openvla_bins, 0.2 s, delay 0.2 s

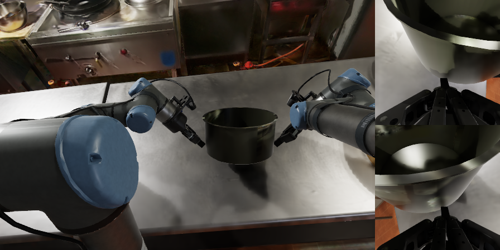R 323 64 855, -54 64 56, 46 -33 82, 0. L 51 70 884, 68 61 42, 28 31 -91, 0. Camera 827, -10 -62 -78

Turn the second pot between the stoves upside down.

128 124 127 125 128 129 1 128 123 128 125 129 128 0
